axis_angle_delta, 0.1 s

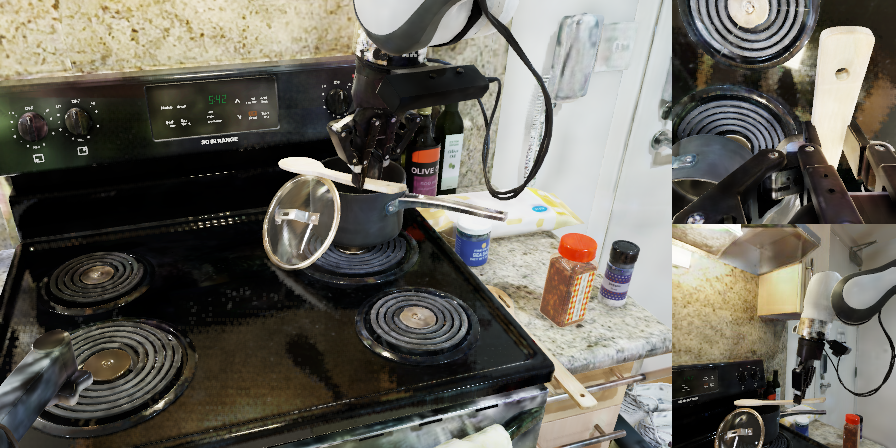R 521 68 231, 16 4 -99, -3 100 4, 23. Camera -101 497 574, 75 -46 -48, -52 -85 0

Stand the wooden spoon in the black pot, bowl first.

position: 2.0 -4.9 2.6; rotation: -0.28 0.91 -0.29 6.7; gripper: 0.0
